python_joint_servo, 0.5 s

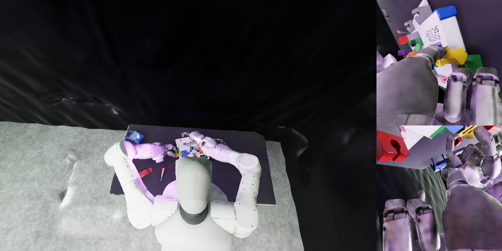R joints 86 -20 -24 69 -68 -25 7, 527 85 141, 2 74 -68, -95 -21 -25, 49, tips -44 -65 202, -41 -123 201, -18 -75 99, 1 -78 91, 19 -87 80. L joints 118 -35 -66 97 -19 -10 -4, 431 134 76, -24 -62 -75, 81 30 -50, 17, tips -40 83 194, -40 110 196, -17 75 101, 3 76 93, 21 82 84. Camera -86 36 1324, 53 2 -85, 8 -100 2
right.servo_j([1.509, -0.344, -0.414, 1.200, -1.183, -0.443, 0.116])
right.gripper.move(0.049)
right.move_thumb(-0.044, -0.065, 0.202)
right.move_index(-0.041, -0.123, 0.201)
right.move_middle(-0.018, -0.075, 0.099)
right.move_ring(0.001, -0.078, 0.091)
right.move_little(0.019, -0.087, 0.080)
left.servo_j([2.058, -0.615, -1.156, 1.689, -0.332, -0.176, -0.070])
left.gripper.move(0.017)
left.move_thumb(-0.040, 0.083, 0.194)
left.move_index(-0.040, 0.110, 0.196)
left.move_middle(-0.017, 0.075, 0.101)
left.move_ring(0.003, 0.076, 0.093)
left.move_little(0.021, 0.082, 0.084)

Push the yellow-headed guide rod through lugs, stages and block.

right.gripper.move(0.051)
right.move_thumb(-0.044, -0.066, 0.202)
right.move_index(-0.040, -0.123, 0.200)
left.servo_j([2.048, -0.597, -1.141, 1.678, -0.321, -0.175, -0.079])
left.gripper.move(0.010)
left.move_thumb(-0.041, 0.082, 0.195)
